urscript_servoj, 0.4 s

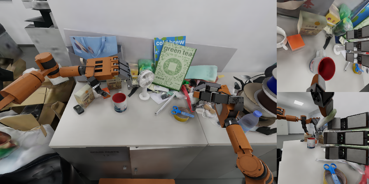R joints 80 -103 -74 -114 34 18 35, 491 -247 235, 4 100 -3, -59 5 80, 11, tips -134 -61 123, -116 -78 115, -86 -99 113, -67 -125 102. L joints -152 -69 -40 44 34 71 105, 605 139 143, 8 4 -100, 79 -61 3, 92, tips -133 47 138, -185 152 124, -160 181 123, -132 205 111. Torso joints 615. Base. Head 0 46. Camera 85 1 664, 69 0 -72, 1 -100 1
servoj([1.3998, -1.7915, -1.2995, -1.9820, 0.6020, 0.3060, 0.6030]) # right
rq_move(231) # right
set_thumb([-0.134, -0.061, 0.123]) # right
set_index([-0.116, -0.078, 0.115]) # right
set_middle([-0.086, -0.099, 0.113]) # right
set_ring([-0.067, -0.125, 0.102]) # right
servoj([-2.6504, -1.1997, -0.6992, 0.7613, 0.5953, 1.2363, 1.8351]) # left
rq_move(60) # left
set_thumb([-0.133, 0.047, 0.138]) # left
set_index([-0.185, 0.152, 0.124]) # left
set_middle([-0.160, 0.181, 0.123]) # left
set_ring([-0.132, 0.205, 0.111]) # left
set_torso([0.615])
set_base([0.000, 0.000, 0.0000])
set_head([0.0008, 0.8030])

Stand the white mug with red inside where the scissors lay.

rq_move(233) # right
set_middle([-0.087, -0.099, 0.113]) # right
set_ring([-0.068, -0.126, 0.102]) # right
servoj([-2.6446, -1.2371, -0.7491, 0.6496, 0.6173, 1.3885, 1.8512]) # left
rq_move(61) # left
set_ring([-0.132, 0.206, 0.111]) # left
set_base([0.000, 0.000, 0.0003])
set_head([0.0003, 0.8020])
